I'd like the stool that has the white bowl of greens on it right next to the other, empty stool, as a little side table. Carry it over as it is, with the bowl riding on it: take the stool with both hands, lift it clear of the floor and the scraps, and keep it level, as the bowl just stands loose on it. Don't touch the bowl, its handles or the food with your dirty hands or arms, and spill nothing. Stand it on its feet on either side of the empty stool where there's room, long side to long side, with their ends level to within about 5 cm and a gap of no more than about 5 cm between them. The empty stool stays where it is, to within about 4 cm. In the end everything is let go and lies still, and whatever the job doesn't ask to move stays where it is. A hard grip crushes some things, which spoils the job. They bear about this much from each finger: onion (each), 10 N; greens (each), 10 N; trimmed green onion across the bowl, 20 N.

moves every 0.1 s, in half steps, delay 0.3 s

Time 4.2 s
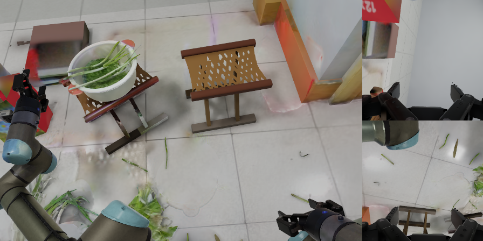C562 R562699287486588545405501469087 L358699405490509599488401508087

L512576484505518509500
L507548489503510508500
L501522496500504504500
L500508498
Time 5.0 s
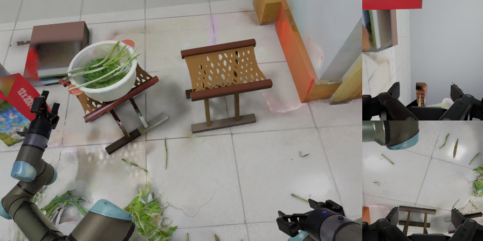C562 R562699287486588545405501469087 L362723402510501600500400501087

R470504504506498499500
R397516511524496497500
R309538518548492496500
R252564515566486496500
R253580506570482497500
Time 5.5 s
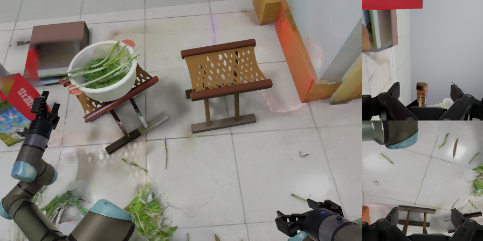C562 R559699287486587547405501469087 L362724402510501600500400501087

R296580497562482498500
R368558494542486499500
R441530495518492500500
R486508498
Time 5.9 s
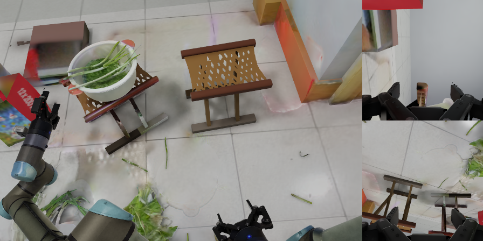C562 R514712289481560578409518464087 L362724402510501600500400501087

hold
hold
hold
R498500502500502502500
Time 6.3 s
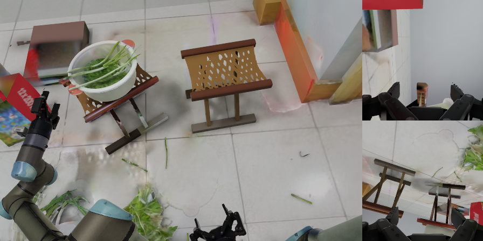C562 R507716289478554582410521462087 L362724402510501600500400501087

R493502509497508504500
R482504518491514511500
R471504528484520516500
R461506541481526523500
R453508556479532527500
R446512571480536533500
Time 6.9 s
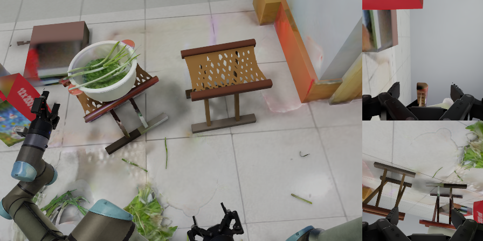C562 R505716291481555581407516467087 L362724402510501600500400501087

R442512588478536537500
R441512606479538541500
R441512624481538543500
R447514640485538544500
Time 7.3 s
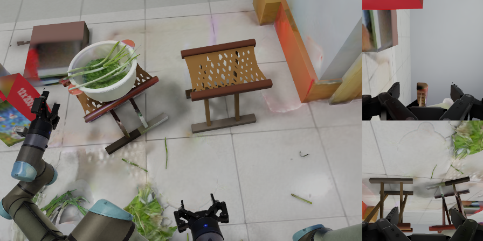C562 R496718301486563577401496485087 L362724402510501600500400501087

R456514651489536544500
R469512657491532543500
R481510658495530541500
R495510652497526539500
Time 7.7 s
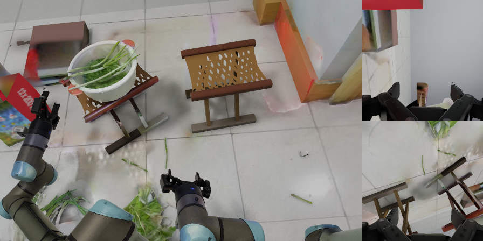C562 R486720324485567573406469510087 L362724402510501600500400501087

R503508637500524532500
R510508616501518526500
R511504589502514520500
R509504557501508512500
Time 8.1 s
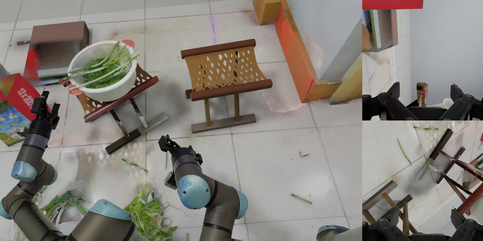C562 R483722351482565573420447528087 L362724402510501600500400501087

R503500526501504506500
R501500506
hold
hold
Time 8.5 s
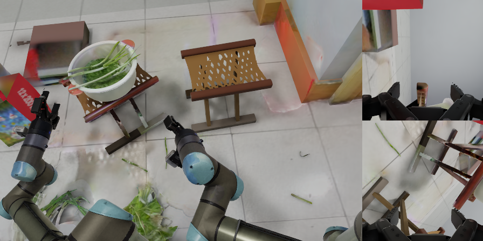C562 R485723366480563575429438533087 L362724402510501600500400501087

hold
R497500504
R487500512503500506500
R475500523504500514500
R462498533507500521500
R453498544507502525500
R446498551510502529500
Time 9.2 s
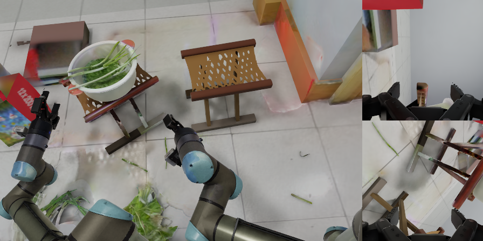C562 R483723367479561576431436533087 L362724402510501600500400501087

R445498559512502535500
R445498561515500538500
R450498565517500540500
R457500562517500538500
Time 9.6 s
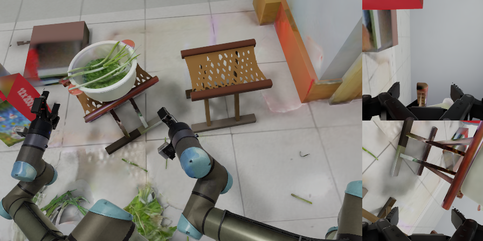C562 R475722375470553579443424530087 L362724402510501600500400501087

R467502560519500538500
R477502555519498538500
R486504550519498538500
R493506543518500534500
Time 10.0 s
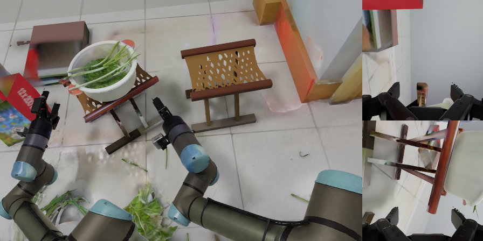C562 R466722386459535584464409521087 L362724402510501600500400501087

R502508536518500530500
R506508530517500526500
R511508523515498522500
R508506515510500517500
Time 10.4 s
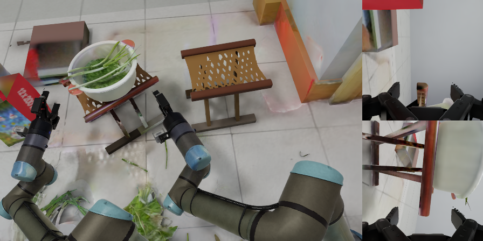C562 R464722395452515587486401509087 L362724402510501600500400501087

R507506509505500509500
R502502504
hold
hold
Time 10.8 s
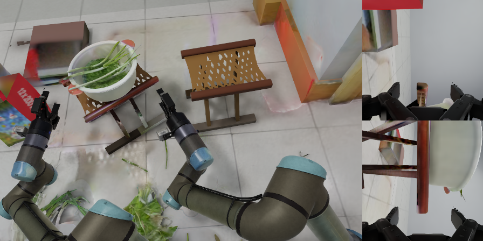C562 R465723398451501587499400501087 L362724402510501600500400501087

hold
hold
R495500511500500500482 L505500509502500500482
R488502520500500500482 L512500519502500500482
R485502526500500500483 L518500528500500500483
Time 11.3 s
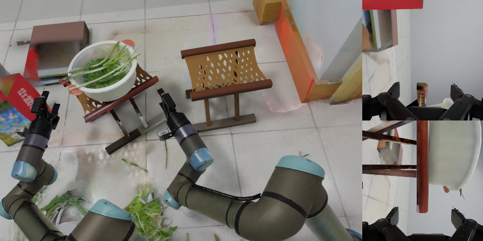C562 R465724399451500587500400500087 L362724402510501600500400501087

R485504524 L520500528
R487502526 L518500528
R485502526 L518500528
R485502526 L518500530
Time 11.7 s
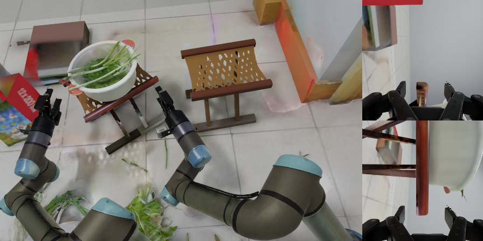C562 R464723402451500587500400500069 L364724405510500600500400500069

R485502524 L518500530
R485504524 L520500528
R485502526 L520500528
R485502526 L520502528
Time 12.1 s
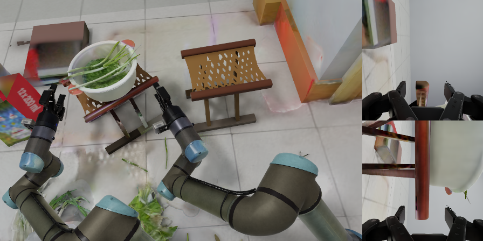C562 R461723406451500587500400500069 L367724410510500600500400500069

R487502526 L518502528
R489504522 L515500524
R490504517 L513500521
R490502517 L513500521
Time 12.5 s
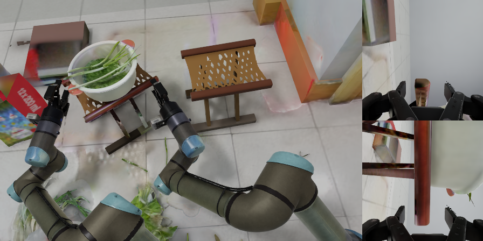C562 R458723411451500587500400500069 L370724415510500600500400501069

R490502517 L513500521
R490502517 L512500519
R492504513 L510500515
R493502511 L508500513
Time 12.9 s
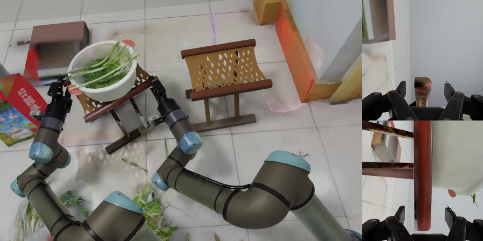C562 R456723415451500587500400500069 L373724420510500600500400501069

R495502509 L507500509
R497502506 L505500505
R498504502502500498460 L502502502502502500460
R500504502502500498460 L502500502502502500460
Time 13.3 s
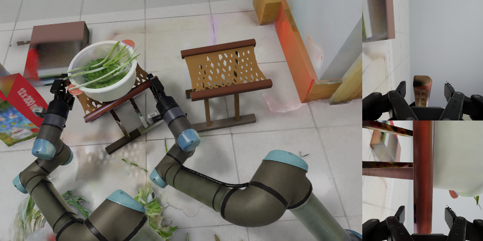C562 R455723417451500587500400500069 L374724422510500600500400501069

R500502500500500498460 L502500500502500500460
R500500500500500500460 L500498500500500500460
R500500500500500500465 L500494500500500500465
R500496500502500500469 L502492500500500502469
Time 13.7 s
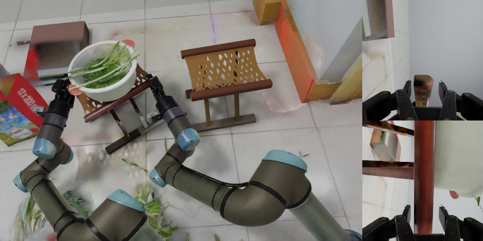C562 R455724417451500587499400500043 L375724422510500599500400500043

R500500500500500500469 L500500500500500500469
R500498500500500500469 L500496500502500502469
L500492500
hold
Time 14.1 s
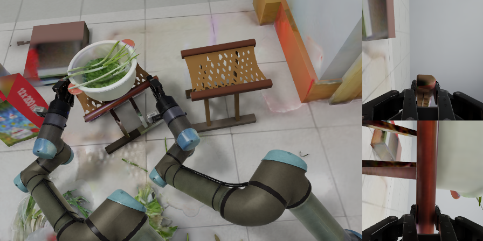C562 R455724417451500587499400500031 L375725422510500599499400500031

hold
hold
R500490500 L500494500
R500484500 L500488500
